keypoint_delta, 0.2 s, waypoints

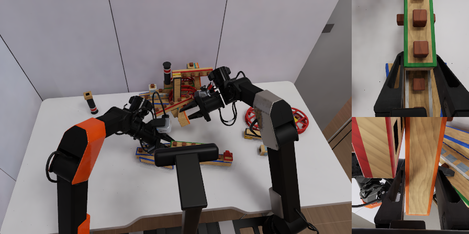R 29 678 550, -90 40 -18, 44 81 -38, 31. L -11 734 450, 78 62 -8, -10 0 -100, 31. Camera 830, 0 78 62, 100 0 0

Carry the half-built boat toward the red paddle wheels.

R505496497511522488483473515 L500500500503500531497500469
